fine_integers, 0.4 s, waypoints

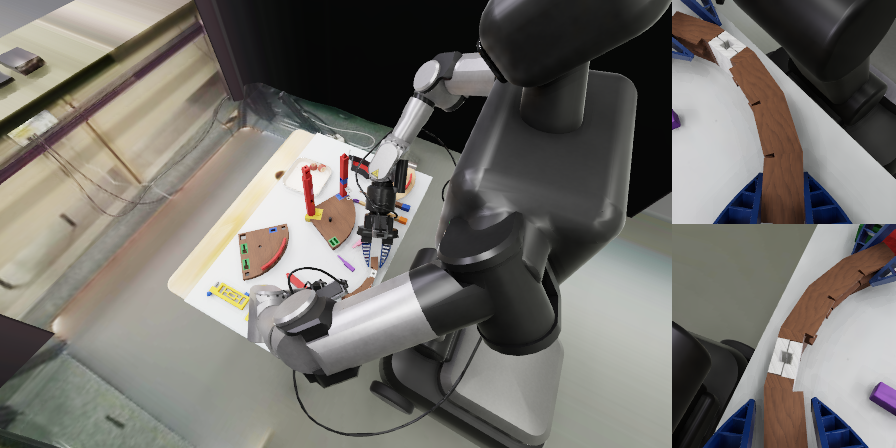R 184 38 26, -30 72 -63, 93 38 -1, 33. L 209 181 23, -50 -60 -63, -77 64 0, 22. Camera 104 436 910, 24 -45 -86, -88 -47 0
18365,3796,2595,-13049,-19328,-6105,3266,20874,18120,2307,9744,-20762,4662,2195

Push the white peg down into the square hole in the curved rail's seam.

19851,-1272,5374,-13189,-19244,-6210,4542,20899,18467,2217,9865,-20755,4620,0
